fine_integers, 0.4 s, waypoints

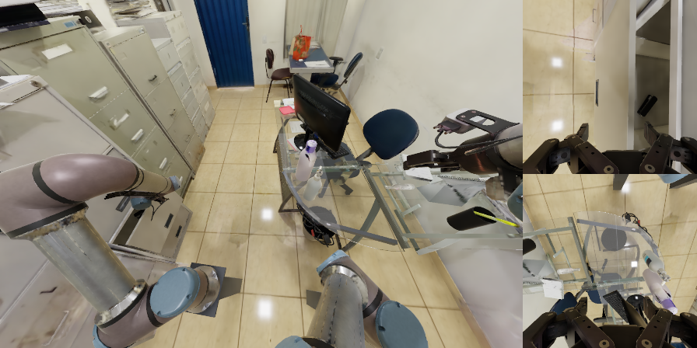R 370 -369 433, 48 -2 -88, 3 100 -1, 87. L 375 821 -74, -3 31 -95, -8 95 31, 87. Camera 57 26 771, 58 12 -80, 13 -99 -5
37011,-36895,43289,323,26426,-235,8690,37452,82103,-7381,1331,-30824,-4933,8721

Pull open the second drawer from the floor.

37012,-36895,43291,322,26426,-236,8760,37471,82199,-10549,1315,-30812,-4925,8751
